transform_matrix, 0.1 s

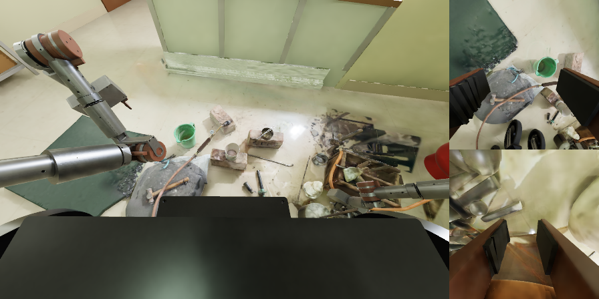R 309 -646 51, 23 -18 -96, 61 80 0, 31. L 589 442 465, 30 0 -95, 60 -77 19, 72. Base. Camera 154 -1 930, 48 0 -88, 1 -100 1
right matrix: -0.762 0.606 0.230 0.309 0.579 0.796 -0.176 -0.646 -0.290 -0.001 -0.957 0.051; gripper: 0.031
left matrix: 0.739 0.604 0.298 0.589 0.634 -0.773 -0.005 0.442 0.228 0.192 -0.955 0.465; gripper: 0.072
base: 0.000 0.000 0.000

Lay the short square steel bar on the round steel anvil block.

right matrix: -0.729 0.645 0.229 0.309 0.618 0.764 -0.183 -0.648 -0.293 0.008 -0.956 0.051; gripper: 0.023
left matrix: 0.739 0.603 0.299 0.589 0.633 -0.774 -0.004 0.442 0.229 0.192 -0.954 0.465
